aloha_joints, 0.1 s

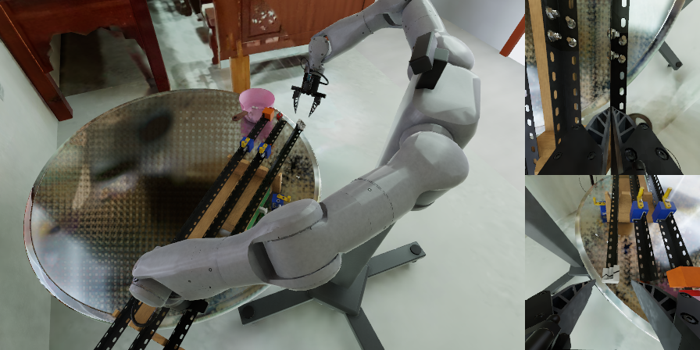R joints 23 -28 -65 -81 52 -19 53, 376 -295 145, 0 56 -83, 100 1 1, 55. L joints -11 -31 61 -55 -32 -18 -55, 389 527 103, -1 -6 -100, -100 -2 1, 2. Camera 120 640 940, 26 -56 -78, -91 -42 0
[-0.198, -0.546, 1.061, -0.952, -0.556, -0.315, -0.959, 0.02, 0.395, -0.496, -1.129, -1.417, 0.907, -0.327, 0.917, 0.67]

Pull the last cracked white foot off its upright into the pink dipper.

[-0.198, -0.546, 1.061, -0.952, -0.556, -0.315, -0.959, 0.00, 0.383, -0.491, -1.132, -1.391, 0.920, -0.344, 0.937, 0.67]
